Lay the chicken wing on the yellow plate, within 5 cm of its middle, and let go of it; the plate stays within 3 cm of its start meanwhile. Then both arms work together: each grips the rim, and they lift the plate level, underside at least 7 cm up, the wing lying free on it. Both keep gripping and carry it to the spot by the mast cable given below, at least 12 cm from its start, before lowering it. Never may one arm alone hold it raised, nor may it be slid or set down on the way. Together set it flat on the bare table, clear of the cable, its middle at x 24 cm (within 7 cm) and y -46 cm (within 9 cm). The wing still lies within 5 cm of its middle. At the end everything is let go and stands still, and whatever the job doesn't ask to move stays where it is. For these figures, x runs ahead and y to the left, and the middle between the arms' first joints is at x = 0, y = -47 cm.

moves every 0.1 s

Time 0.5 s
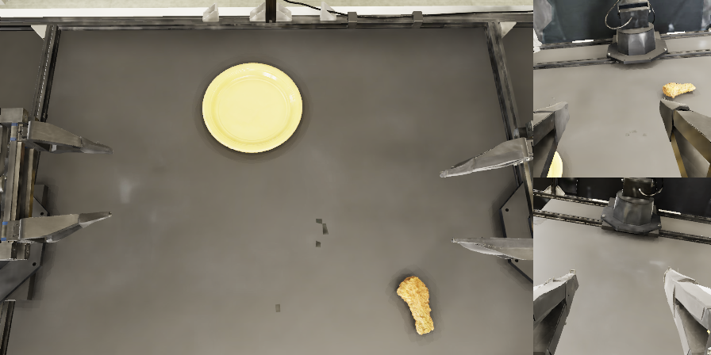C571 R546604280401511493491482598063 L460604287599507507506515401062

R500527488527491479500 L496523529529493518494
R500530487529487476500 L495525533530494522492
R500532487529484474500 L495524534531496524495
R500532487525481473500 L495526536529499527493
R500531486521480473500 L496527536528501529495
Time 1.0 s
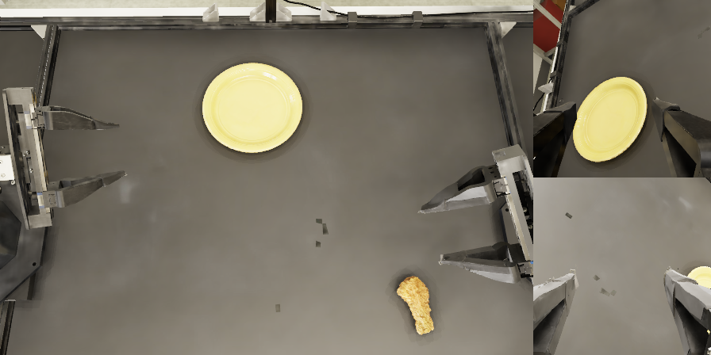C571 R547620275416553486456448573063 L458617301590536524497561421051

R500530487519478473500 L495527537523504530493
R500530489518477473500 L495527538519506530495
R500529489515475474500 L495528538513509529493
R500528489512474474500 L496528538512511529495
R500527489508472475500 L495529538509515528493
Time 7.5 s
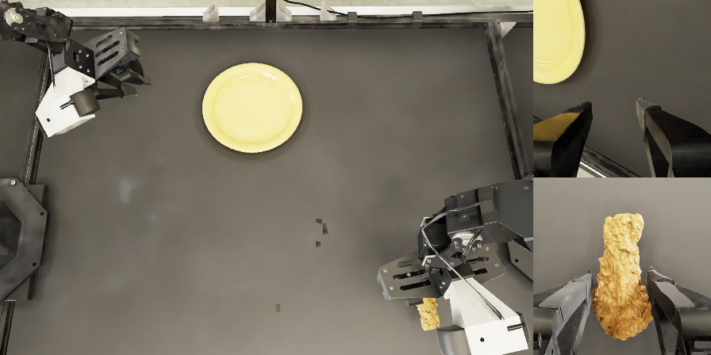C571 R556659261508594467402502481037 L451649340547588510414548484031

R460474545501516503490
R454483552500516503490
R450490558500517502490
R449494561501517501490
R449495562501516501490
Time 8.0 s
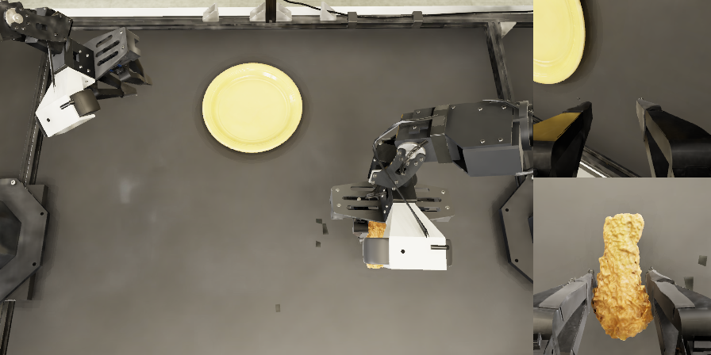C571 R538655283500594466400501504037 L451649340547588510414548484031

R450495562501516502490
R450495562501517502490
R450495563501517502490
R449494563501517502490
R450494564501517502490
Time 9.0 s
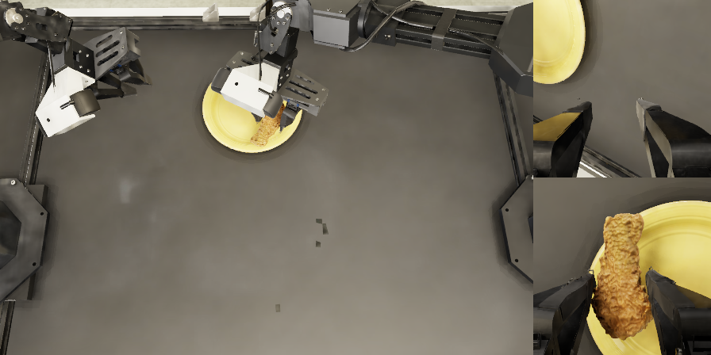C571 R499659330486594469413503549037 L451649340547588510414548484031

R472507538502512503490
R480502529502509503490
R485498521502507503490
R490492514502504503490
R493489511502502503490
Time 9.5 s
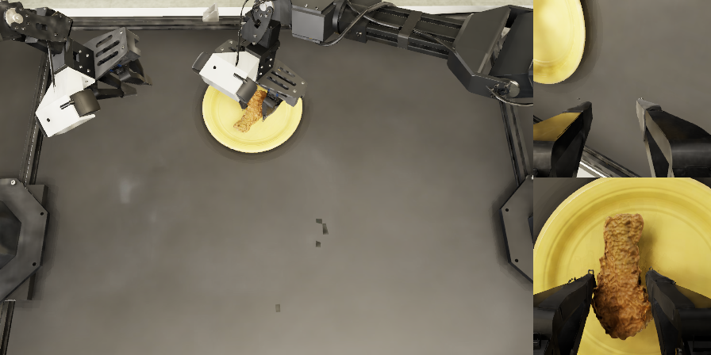C571 R494665338484594471418503556037 L451649340547588510414548484031

R494486509502502503490
R495487508502502503490
R495486508502502504490
R496487508502502503490
R497487507502502503490
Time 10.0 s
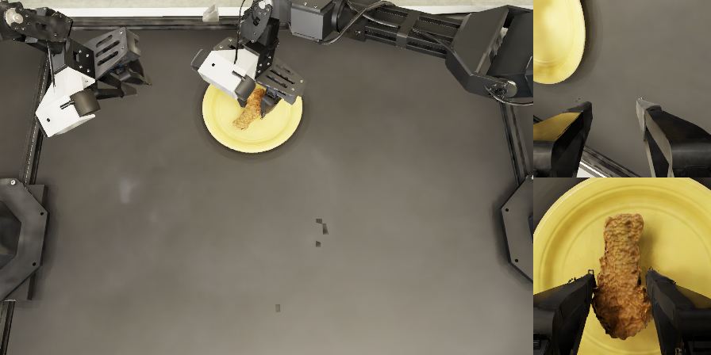C571 R493665339483594471418503557037 L451649340547588510414548484031

R497488505502501503490
R497490503
R498492501
R499495500
R500497500
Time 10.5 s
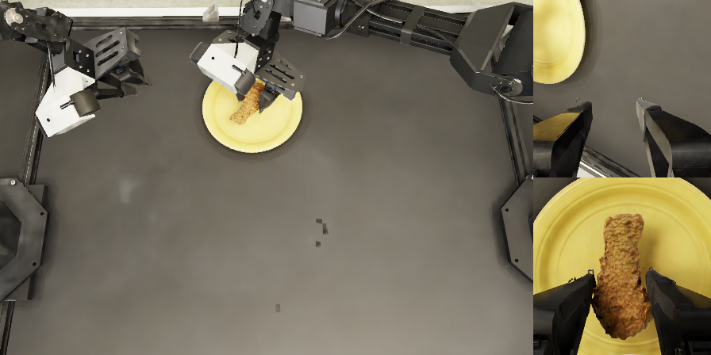C571 R492662340480594473418500558037 L451649340547588510414548484031

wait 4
R501502499
R501502499
R501502500
hold
hold
R500505499
R500508500
R500514500
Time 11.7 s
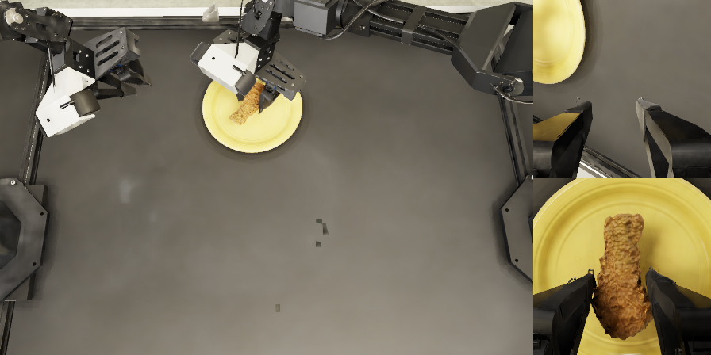C571 R492662340480594473419499558037 L451649340547588510414548484031

R501521500
R501522499499500499528
R501522498498500498528
R502519498498500498522
R502515498499500498505
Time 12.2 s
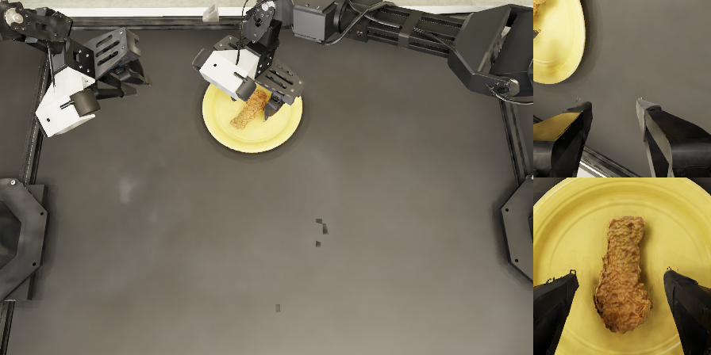C571 R492666340479594474419498558062 L451649340547588510414548484031

R502509499
R503504500
R505489503499499499500
R506474507
R512467509504494503500 L503500499
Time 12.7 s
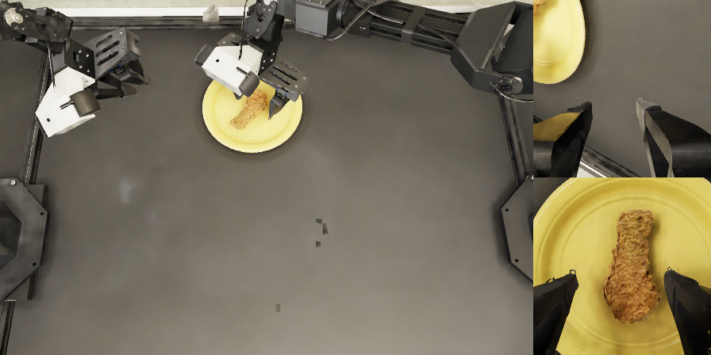C571 R494662341481594473418500557063 L451649340547588510414548484031

R515466511508489507500 L507502498
R523479508513481512500 L515504496
R530492505516476514500 L522506495
R534499505518473516500 L526508493
R536502504519472517500 L527509493
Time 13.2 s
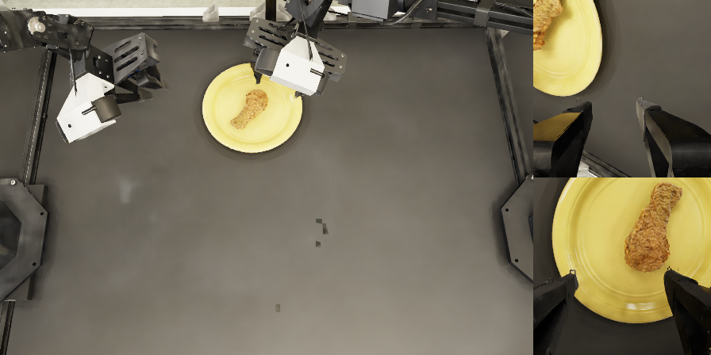C571 R505654343468594485406472521063 L458651338547588510414548484031

R535504504518474516467 L526509493
R533504503517476515467 L525509494
R525505502512483511479 L520506496
R518506501507489507500 L514505497
R509507499502495503500 L508502498
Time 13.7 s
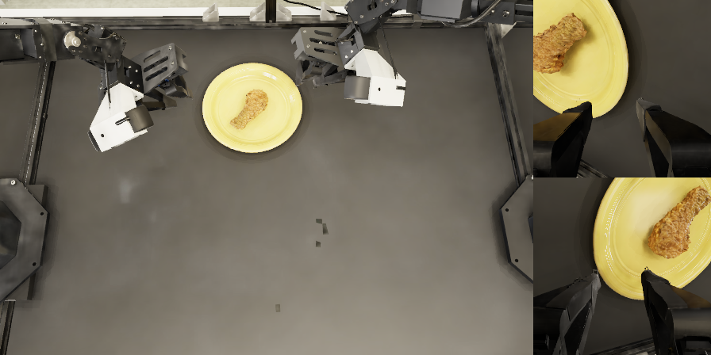C571 R516653345454588493413453483031 L467653336547588510414548484031

R504508499 L504502499
R502507499
R502507499
R502507499
R502507499
R501507500
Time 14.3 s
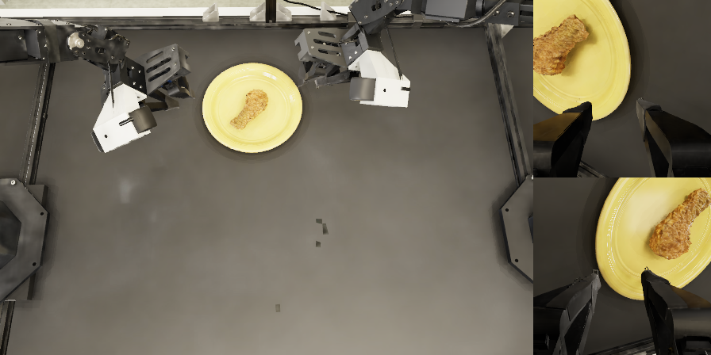C571 R517653345453588493414452483031 L467653336547588510414548484031

R501507499
R501506499
R501505500
R501503500
hold
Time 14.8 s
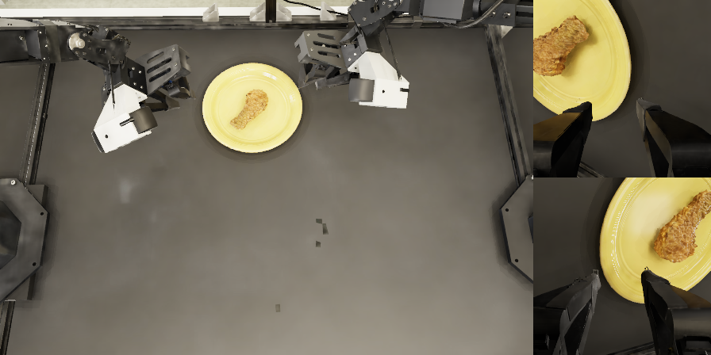C571 R517654345454588492413453483031 L467653336547588509414548484031

hold
hold
R499505501 L501505501
R498509502 L502509501
R496520505 L505521502
R495528507 L508531502
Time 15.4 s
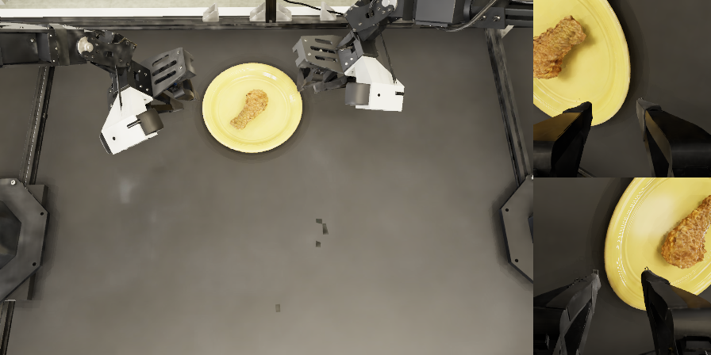C571 R517658345454588491413453483031 L468656337547588510414548483031

R492530507 L509535501
R490527506 L510533501
R489518504 L508523501
R488510502 L508516500
R490502502 L505508500
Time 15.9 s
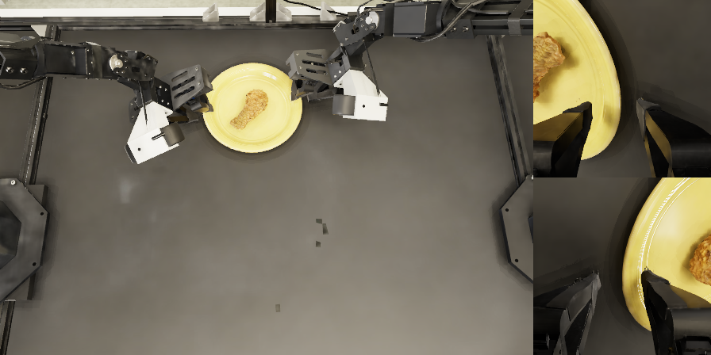C571 R515669347455589491413454484030 L473669338547588510414548483031

R492501500 L503504499
R493501499501499500494 L502502500501501500493
R493503498501499500495 L502502500501501500493
R493502497501499500491 L501501500501501500490
R494501497501499500493 L501500499500501500493
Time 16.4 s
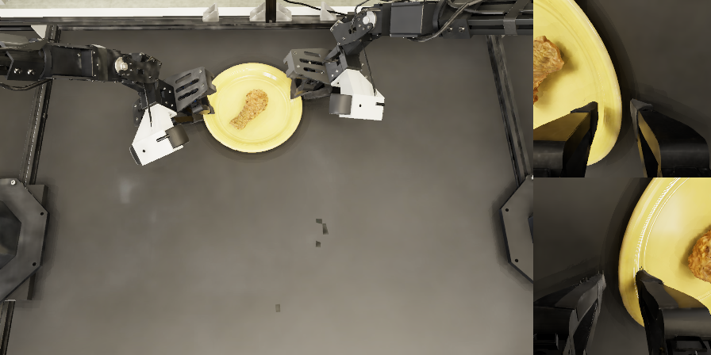C571 R513670348454588492413453484022 L474670338547588510414548483021

R495501496
R496501496
R496501497 L499501498
R497501497 L499501498
R497501497500499500493 L499501499500500501494
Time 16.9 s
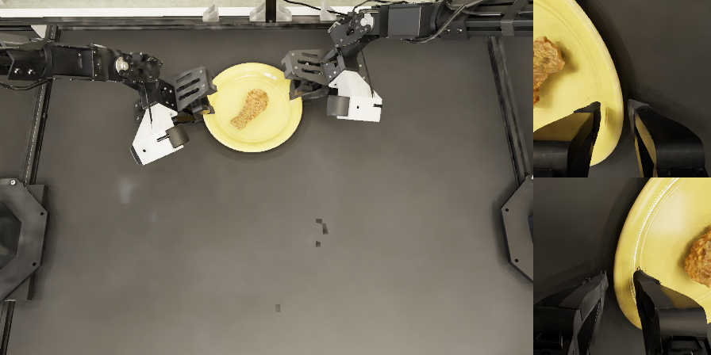C571 R513670348454588493413453484020 L474670338547588510414548484019

R498500498500499500493 L499500499500500501494
R499500498
R501501498
R501501498
hold
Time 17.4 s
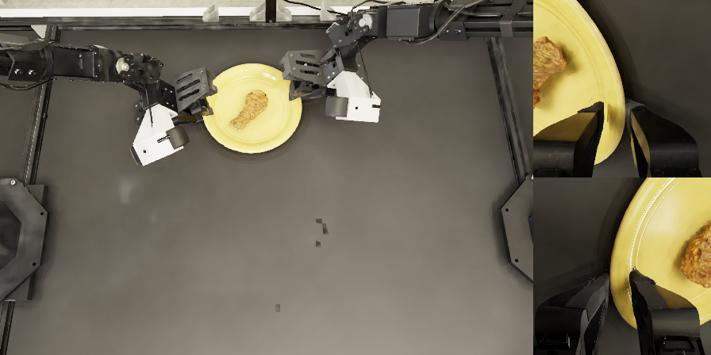C571 R512670347454588493413453483014 L474670338547588510414548484014

R501502499499500500487 L500500500500500500486
R500502499499500500487 L500501500500500500486
R500502499500500499489 L500501500500500500489
R500502500500500499489 L500501500500500500489
R500501499499500500489 L500501500500500500489
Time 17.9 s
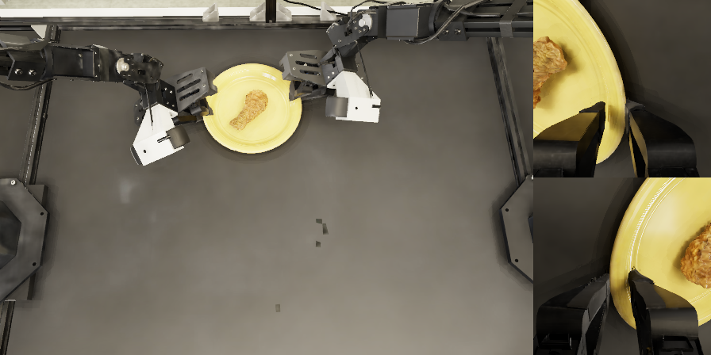C571 R512670347454588493413453483013 L474670338547588510414548484012

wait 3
R500502500
R500502499
R500502499
R500502499
R500502499
R500502499
R500502500
R500499500 L500498500
R500497500 L500496500
R500488499 L500487500
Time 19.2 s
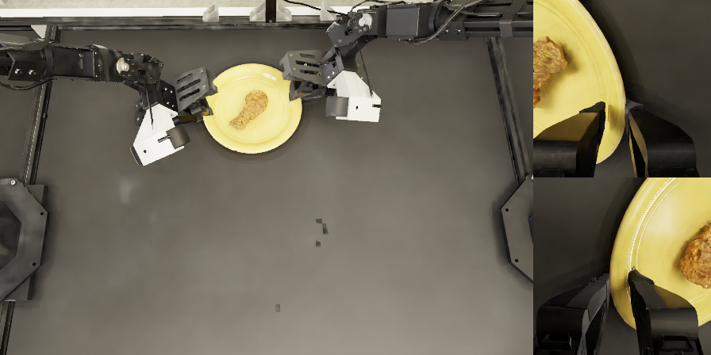C571 R512670347454588492413453483013 L474670338547588510414548483012

R500479500 L500478501
R500464502 L500464502
R500453505 L501453505
R502446505 L503447505502501498490
R504444503502502501490 L505445504503502498490
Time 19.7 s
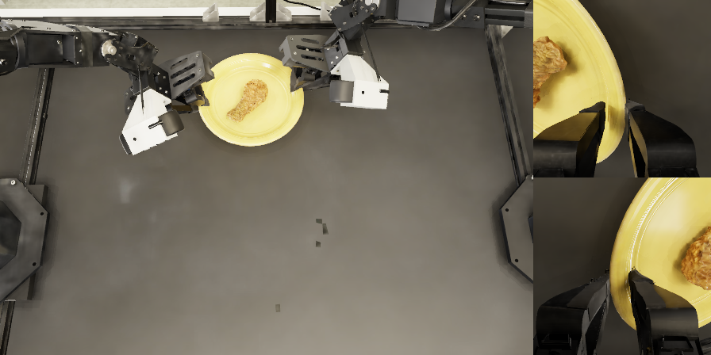C571 R512656345455589490413454484013 L474656336546588508413547482012

R511450499502503501490 L512450502503503498490
R517456495502504502490 L517457499503504499490
R528468487502506502490 L527468495502506499490
R535477482502508501490 L534477491502507499490
R541485478502509501490 L541485490502508499490
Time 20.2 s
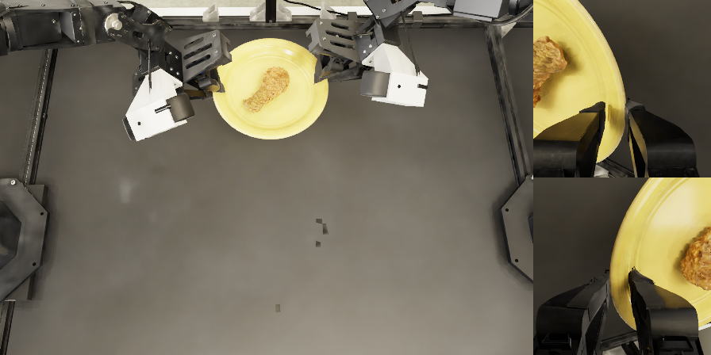C571 R520644341454589494412454489013 L482644334547588506413547489012

R544491476501510501490 L544491487501509499490
R541496477501509501490 L542495488501508499490
R537498479501508502490 L538498489501508499490
R528506485501507502490 L529505492501506499490
R521512489501506502490 L523512495501505499490
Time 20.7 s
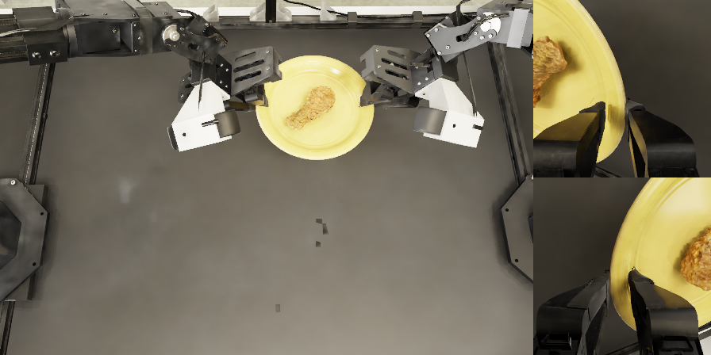C571 R538644330454589499411454499013 L499644329548588500412548499012

R512523495501504501490 L514523499
R507530498501503501490 L508530501
R502537501 L503536501
R500539502 L501539501
R499534502 L500533502
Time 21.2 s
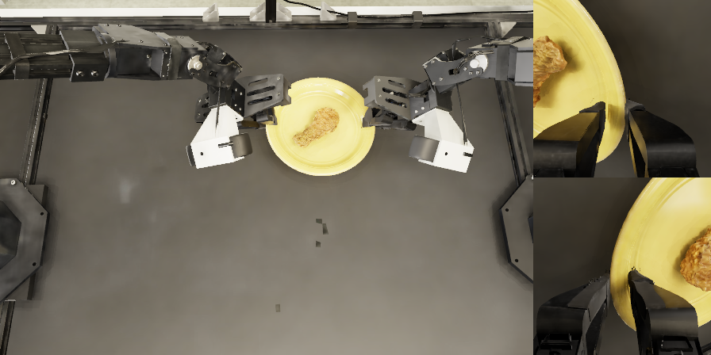C571 R541659328454589501411454500012 L502660328548588499412548502012

R499528502 L500527502
R499517502 L500517501
R499511502 L500510502
R499504503 L500503502
R499501503
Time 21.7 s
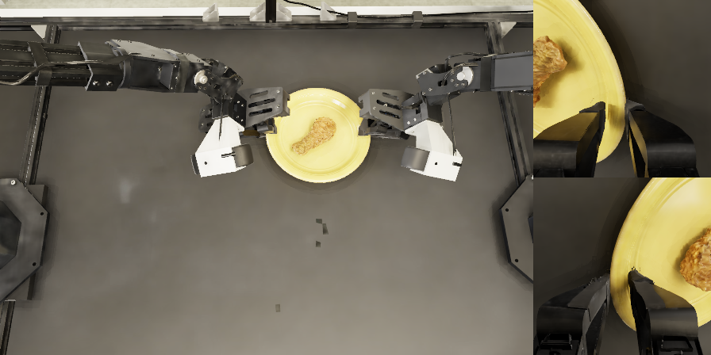C571 R541666328454589501411454500012 L502667328548588499412548502012

R499499503 L500498502
R499498503 L500498502
R499498503 L500498502
R499498503 L500498502
R499498503 L501497501
R499498502 L501497501
R499498502 L501497501
R499499502 L501498501
L501498500
hold
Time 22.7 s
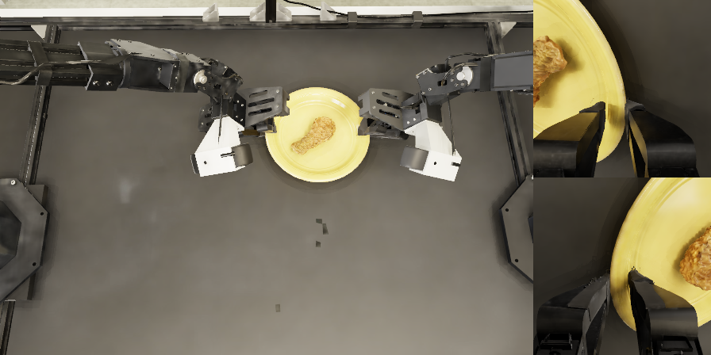C571 R541666328454589502411454501012 L502667328548588500412548502012

hold
hold
L501498500
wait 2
L501498500
hold
R500501500 L501500499
R500503500 L500502499
R500506500 L501505499
R500509500 L501508499
R501510499 L502510499
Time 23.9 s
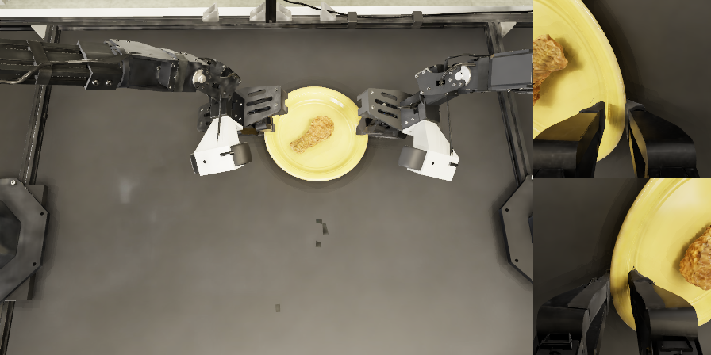C571 R540667329453588502412453501012 L501668329548588500412548502012

R502511499 L502511498
R502508499499500499514 L502509497500501500514
R502505498499500499508 L502506497500501500508
R502504498499499499505 L502505497500501501505
R503503498 L500506497
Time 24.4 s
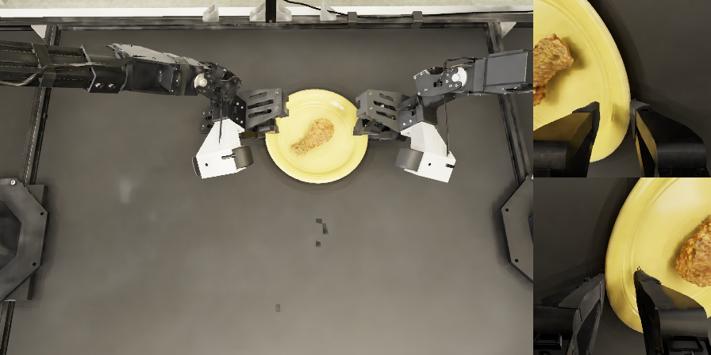C571 R540669329453588502412453503020 L502669329548587501413548502020

R503503498 L500505499
R503503498 L500504500
R502502498501498499506 L500502500500500500506
R502500498500499499506 L500500500500500500506
R506495499 L496494500
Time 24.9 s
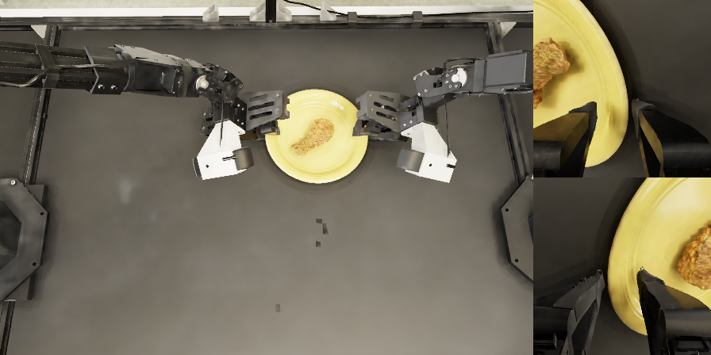C571 R541669329454589502411454501025 L502670328548588500412548502024

R510490499 L492490500
R517479499 L483479501
R523472500 L476469502
R527466500501500501539 L472463504500499499539
R528464499500500500539 L469461505500498500539
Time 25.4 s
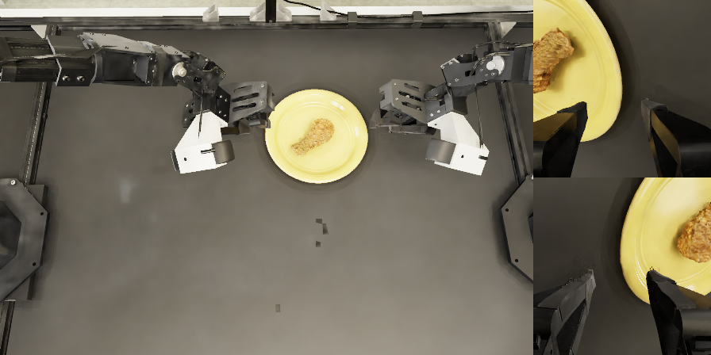C571 R548659329453588502412453501047 L495660328548588500412548504047

R523472499500500500526 L474470504499498500525
R517480499500500500507 L480478503499499500507
R510491499 L487489502
R505496499 L492495502
R502500500 L495498502
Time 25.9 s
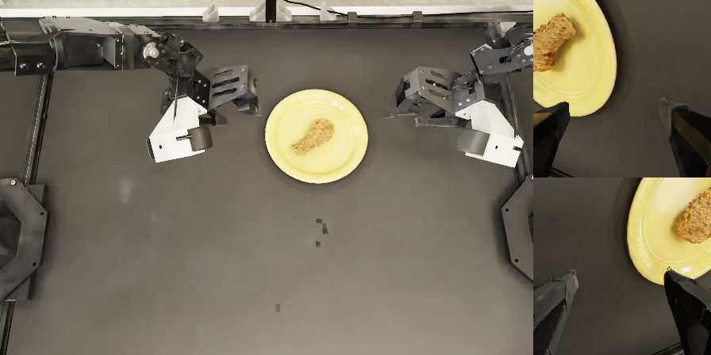C571 R553652328453588502412453500063 L490653328548588499412548503062

L495498502
L496498502
L496499502
L496499502
L497500501
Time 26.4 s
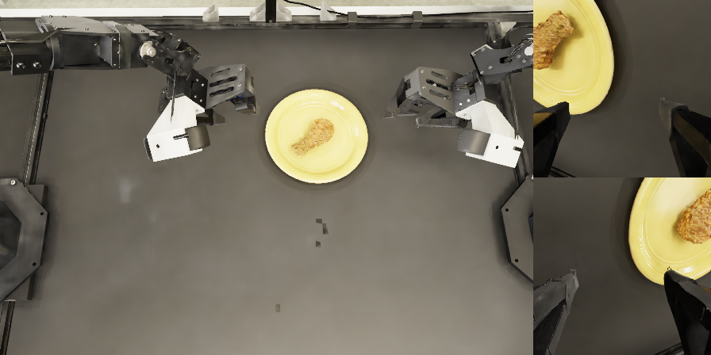C571 R554652328453588501412453501063 L489653328548588499412548502062

hold
hold
hold
hold
hold
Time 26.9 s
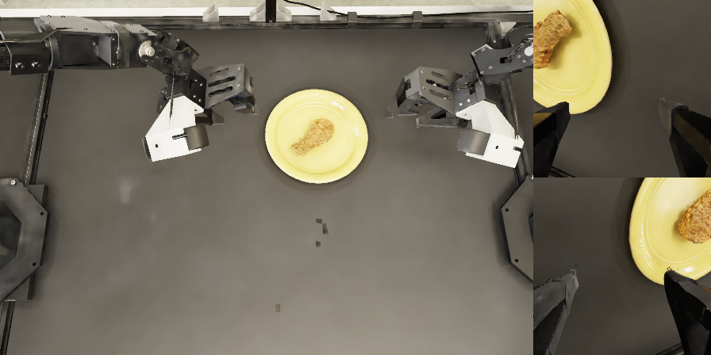C571 R554652328453588501412453501063 L489653328548588499412548502062

hold
hold
hold
hold
hold
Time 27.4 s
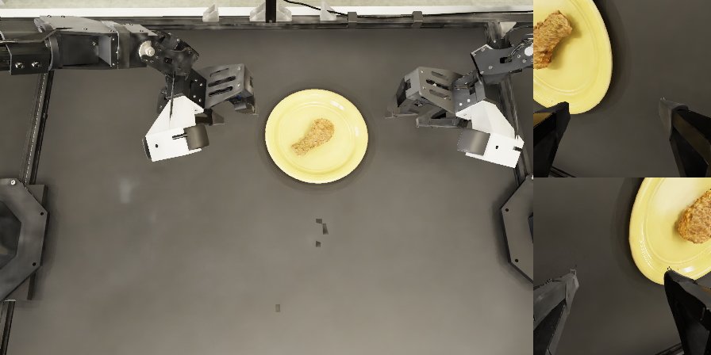C571 R554652328453588501412453501063 L489653328548588499412548502062

hold
hold
hold
hold
hold
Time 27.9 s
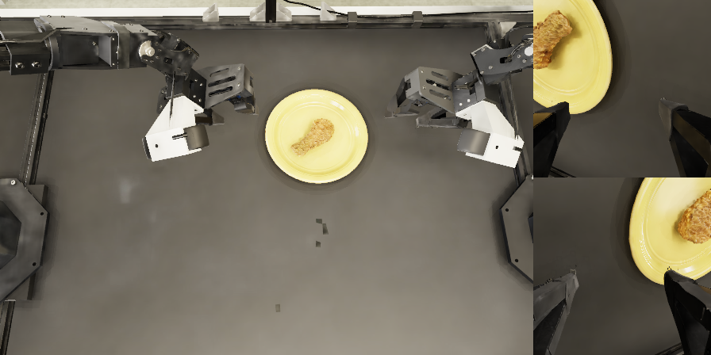C571 R554652328453588501412453501063 L489653328548588499412548502062

done
